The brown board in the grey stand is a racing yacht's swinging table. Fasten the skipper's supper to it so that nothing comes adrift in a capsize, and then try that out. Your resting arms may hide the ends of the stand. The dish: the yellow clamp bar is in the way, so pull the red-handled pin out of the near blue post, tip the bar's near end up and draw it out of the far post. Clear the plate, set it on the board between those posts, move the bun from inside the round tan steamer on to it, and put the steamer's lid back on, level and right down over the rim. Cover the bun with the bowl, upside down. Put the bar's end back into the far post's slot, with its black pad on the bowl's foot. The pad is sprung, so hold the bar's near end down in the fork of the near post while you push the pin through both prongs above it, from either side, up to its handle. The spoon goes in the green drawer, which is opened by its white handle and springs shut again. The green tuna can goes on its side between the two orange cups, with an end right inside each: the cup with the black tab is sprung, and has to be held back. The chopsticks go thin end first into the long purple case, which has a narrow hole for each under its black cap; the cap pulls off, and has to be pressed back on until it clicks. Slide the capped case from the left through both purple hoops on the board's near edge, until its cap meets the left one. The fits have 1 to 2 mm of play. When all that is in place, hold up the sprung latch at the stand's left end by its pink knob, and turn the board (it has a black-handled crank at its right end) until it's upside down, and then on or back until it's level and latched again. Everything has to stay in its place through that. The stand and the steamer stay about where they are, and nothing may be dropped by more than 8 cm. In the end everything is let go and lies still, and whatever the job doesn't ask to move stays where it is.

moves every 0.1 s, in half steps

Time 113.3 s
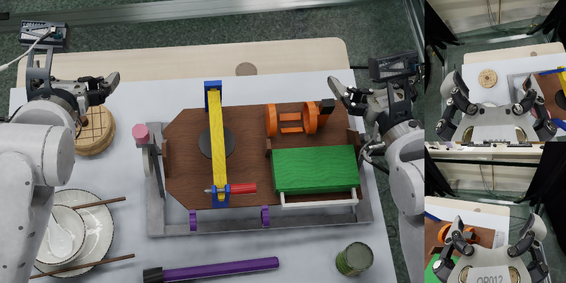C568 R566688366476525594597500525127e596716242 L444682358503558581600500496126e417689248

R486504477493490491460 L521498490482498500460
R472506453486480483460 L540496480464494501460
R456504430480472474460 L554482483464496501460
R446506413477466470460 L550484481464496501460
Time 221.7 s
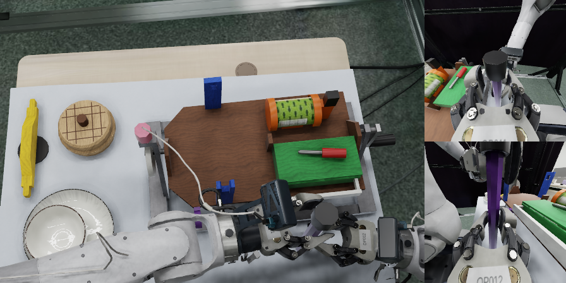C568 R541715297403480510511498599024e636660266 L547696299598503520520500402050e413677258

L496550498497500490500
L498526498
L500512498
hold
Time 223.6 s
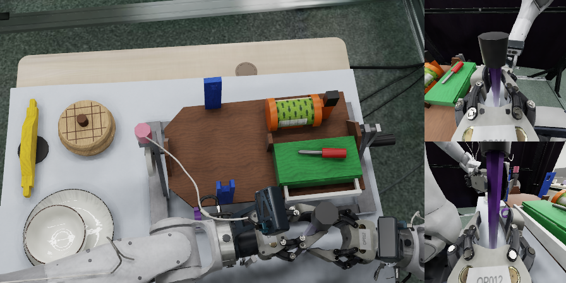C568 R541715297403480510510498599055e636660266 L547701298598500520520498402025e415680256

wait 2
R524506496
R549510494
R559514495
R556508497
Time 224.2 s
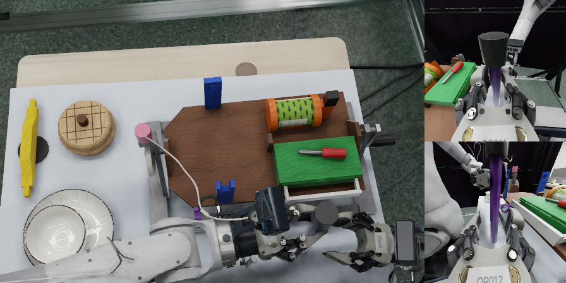C568 R550716296403479510510499599055e639659261 L547701298598500520520498402025e415680256

R544484504499498492500e533486443
R531464509499498486500e544476420
R521438516503500486500 L497494514487494505490
R515432511501498484500 L496490526473490510490
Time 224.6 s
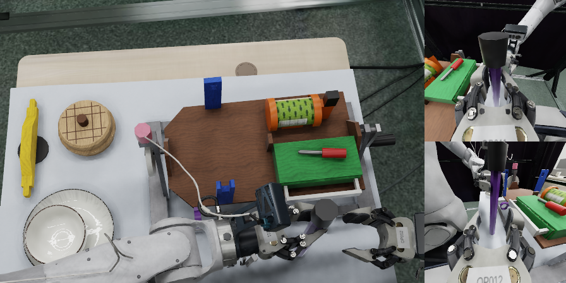C568 R556710296401491508508500600055e646656247 L547702300597505522523491403025e415680257

R515428513501498484500 L494476540463486511490
R515428513503498486500 L493470550455482514490
R517428514503498486500 L493466554452482516490
R517430514503498486500 L493464552453482514490
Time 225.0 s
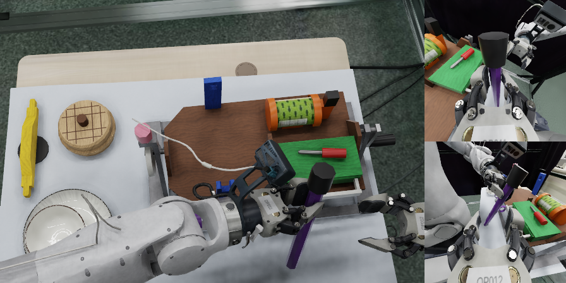C568 R559697298400503506506501600055e649657231 L545699309592526529538461416025e414676260

R511448511505500490500 L496468542465486511490
R505468507505500494500 L499474530475490508490
R504482502 L499480528475490508490e517500516
R504482502500498496500 L497482528475490508490e519500516
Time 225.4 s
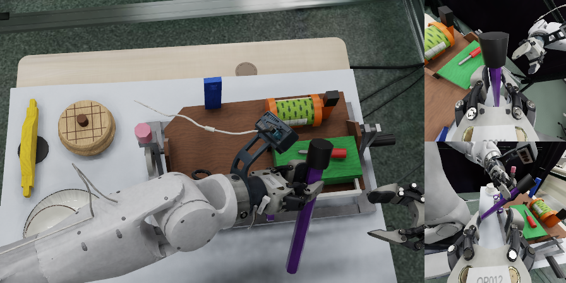C568 R560691300400507506506498600055e649658226 L544696315587538530547448429025e417675263

R502490500 L494474540465486507490
L490474547455482512490
R498502498 L481462554455480508490
L475460550455478504490
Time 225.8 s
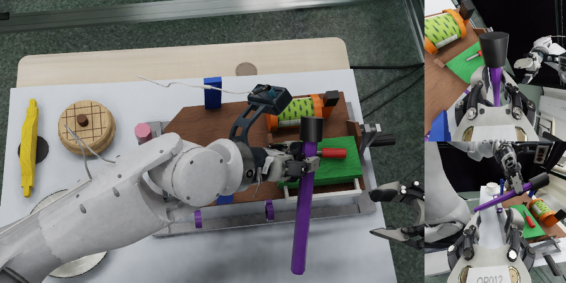C568 R561690300400508505505498600055e650656226 L542693322581553525558433454025e422672269

L463462549456476502490
L460460542456478496490
L450458542457476492490
L442458537459474488490
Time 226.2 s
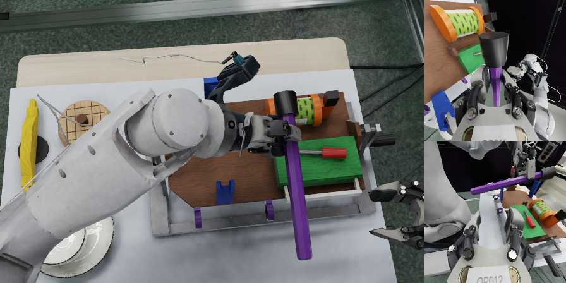C568 R560690300400508505505499600055e650656226 L532685330578560518561421495025e423669272

L433454534461472484490
L423458531460472480490
L413456528462470476490
L407454526464466475490
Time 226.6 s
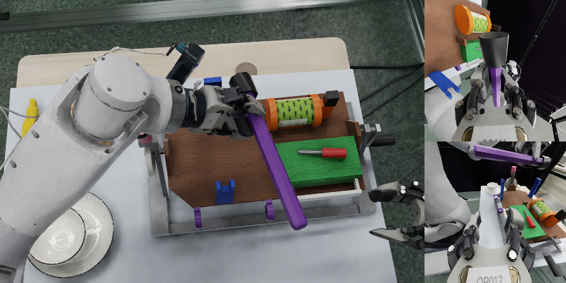C568 R560690300400508505505499600055e650656226 L516676335583553518547417531025e418670267

L422462517474472478490
L439472508482480482490e461496468
L445478505483482484490e457482470
L445480509485482487490
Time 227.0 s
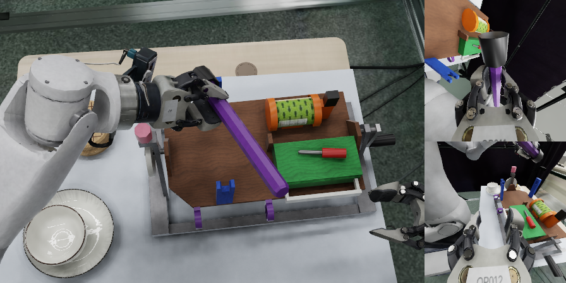C568 R560690300400508505505499600055e650656226 L504670337586545524529418549025e410671260

L449484503485482489490
L450488501485482491490e461480468
L450490499487484493490
L450492499487484493490
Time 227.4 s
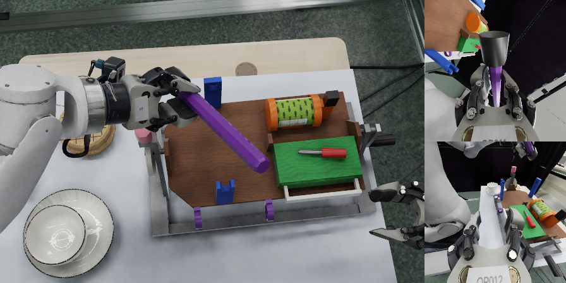C568 R560690300400508505505499600055e650656226 L495668338586542529518422560025e405668255

L454494496487484493490e467480467
L452500496486484497490e465472465
L454504494486484499490
L456500494488484499490
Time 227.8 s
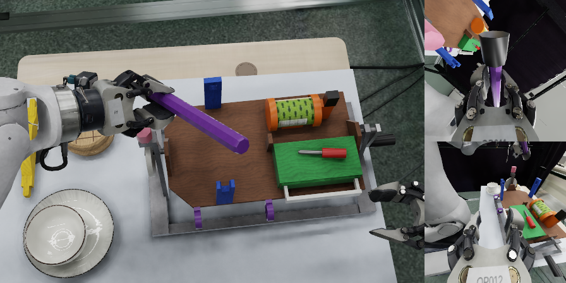C568 R560690300400508505505499600055e650656226 L484668337583542536506429571025e398663246

L441510485484478501490
L426520479478472504490e454438435
Re502490504 L422536471479472512490e452424431
Re502490504 L425550465480474518490
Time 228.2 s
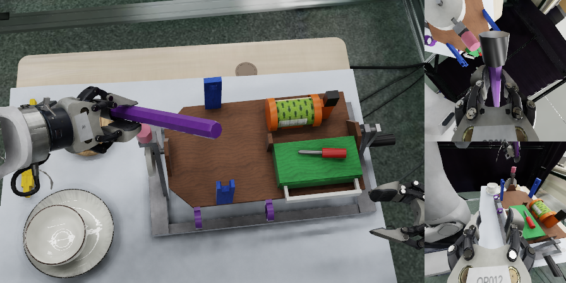C568 R560689300400508505505499600055e650655227 L470673332573552544494441580025e390654235

L436560456480478522490
L438572450477478528490
L445582445479480532490
L447592439481482536490
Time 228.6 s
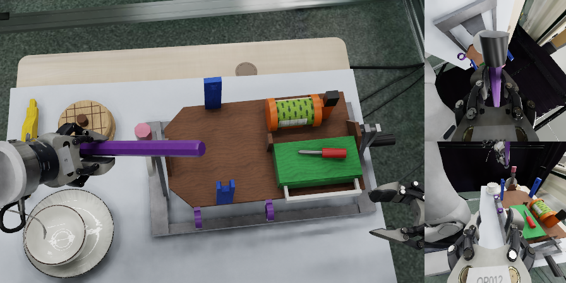C568 R560690300400508505505499600055e650655227 L456689322551573546492451587025e387645225

L452598435478484538490
L454598433476484538490
L454596433476484538490
L454596433476486538490
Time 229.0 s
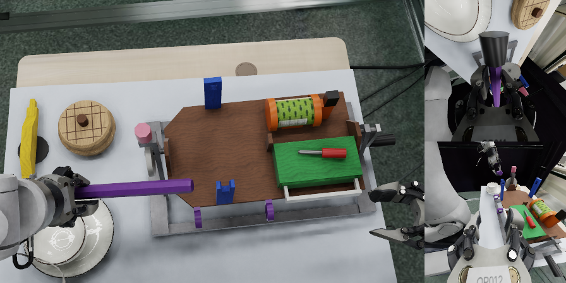C568 R560690300400508505505499600055e650655227 L444709309521591537492464593025e386644222

L458594438479486534490
L464592438479486532490
L484574458486492523490
L508554479493498509490
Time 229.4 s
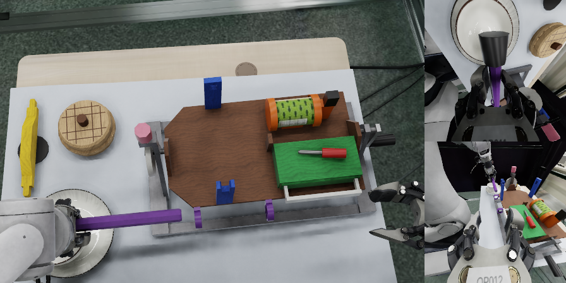C568 R560690300400508505505499600055e650655227 L438725300499596527491473596025e387650225

L517540492
L518534498
L512520499
L504508498
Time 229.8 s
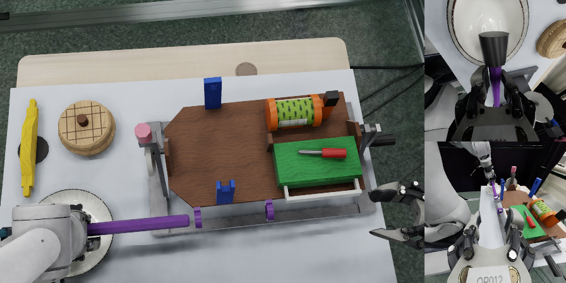C568 R560690300400508505505499600055e650655227 L441730299499596526491474596025e388654227

hold
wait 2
L504500500
L506500499
L508500499500498498490
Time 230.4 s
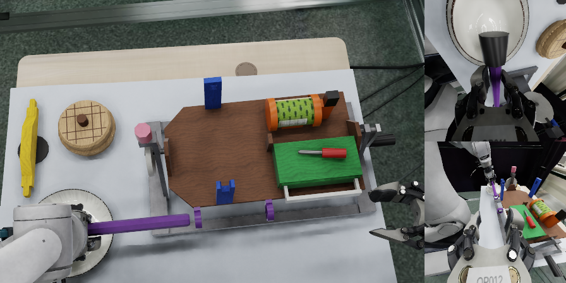C568 R560690300400508505505499600055e650655227 L441730299498596527490473596025e389655228

L510500497
L514500497
L516500499
L514500499
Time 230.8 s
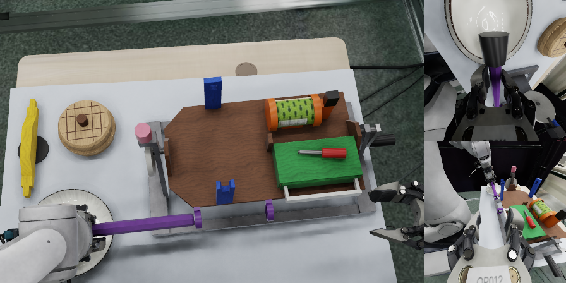C568 R560690300400508505505499600055e650655227 L443731299499596526490474596025e389656229

L514498501
L516498501
L514496501
L514496501
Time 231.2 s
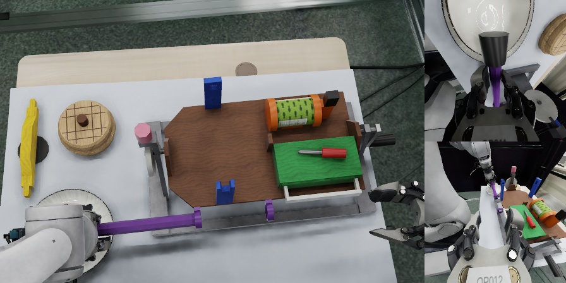C568 R560690300400508505505499600055e650655227 L446731299499596526490474596025e390658230

L516498503
L514498501
L508498501e499492510
Le499490508
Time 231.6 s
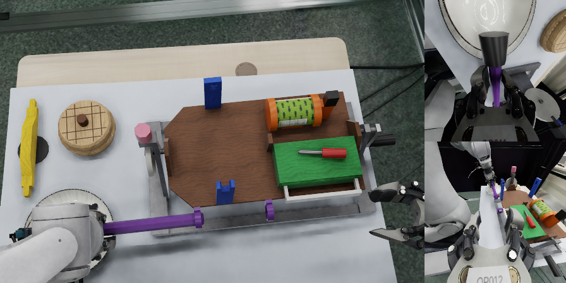C568 R560690300400508505505499600055e650655227 L448731299499596526490474596025e390658232

hold
hold
hold
L524498502
L550498505
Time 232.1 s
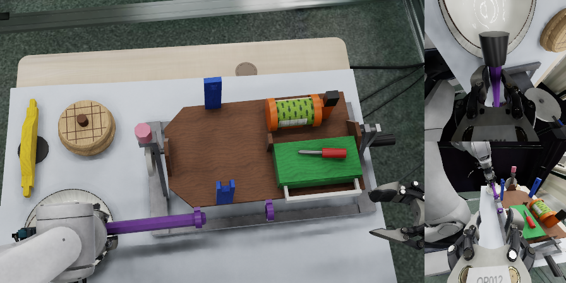C568 R560690300400508505505499600055e650655227 L450730300498596526489474596025e391659234

L568498508
L568498508
L564500508e529516557
L564500508e531506559
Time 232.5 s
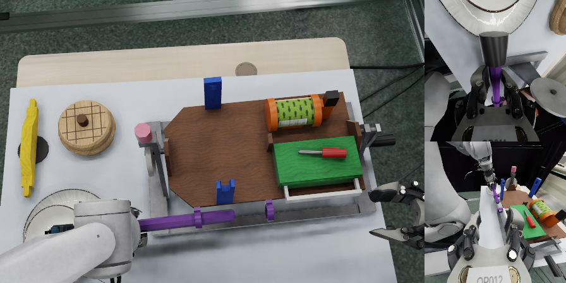C568 R560690300400508505505499600055e650655227 L462730301499597526489474596025e396665243

L559498510
L562498508
L548500506
L534500503e516480540
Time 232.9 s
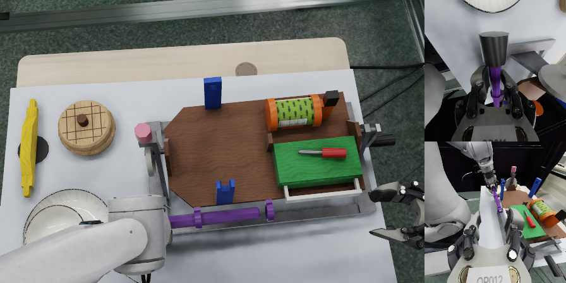C568 R560690300400508505505499600055e650655227 L474730302499596526490474596025e403669252

L514500503e506472527
L502498504
hold
hold
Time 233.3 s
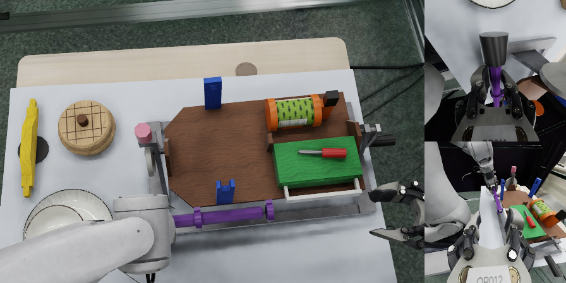C568 R560690300400508505505499600055e650655227 L475730302499596526490474596025e404666256

hold
L506500501
L512500501
L510500501e504478520
L510500503e504468524
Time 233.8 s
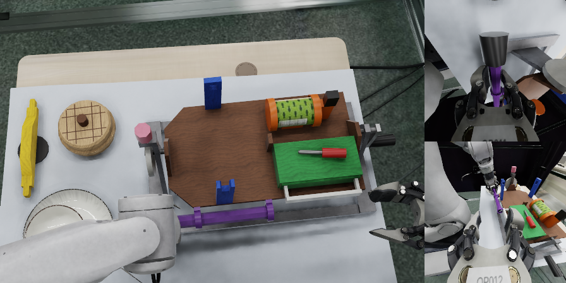C568 R560690300400508505505499600055e650655227 L478730302500596526490474596025e405664258

L508500505
L508500503
L510500501
L512500501e508470525
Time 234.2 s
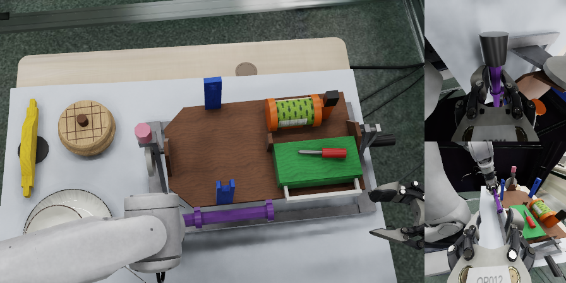C568 R560690300400508505505499600055e650655227 L479730303499596526490474596025e406662261

L510500501e506460527
L508498503
L510500503
L508500501
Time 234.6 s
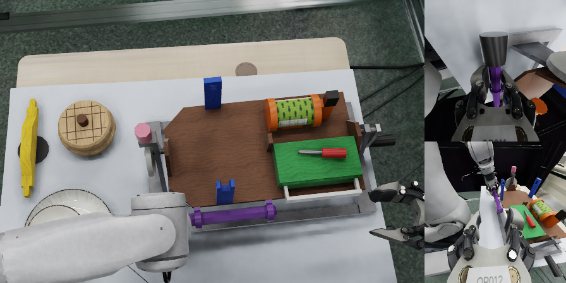C568 R560690300400508505505499600055e650655227 L481730303499596527490474596025e408658264

Le505478513
Le503476510
hold
hold
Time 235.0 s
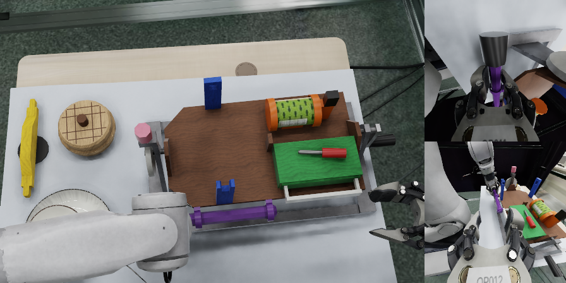C568 R560690300400508505505499600055e650655227 L482730303499596527490474596025e408655265

hold
hold
L502500500500500500528
L500500500500500500528
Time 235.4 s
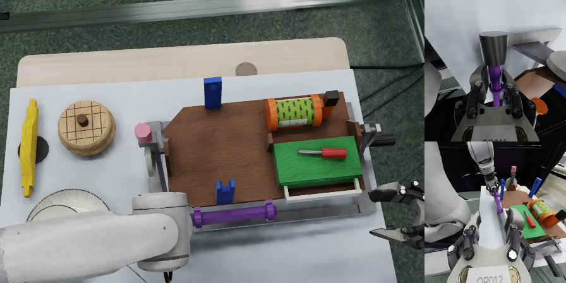C568 R560690300400508505505499600055e650655227 L482730303499596527490474596037e408655266

L500500500500500500523
L500500500498500500506
hold
hold
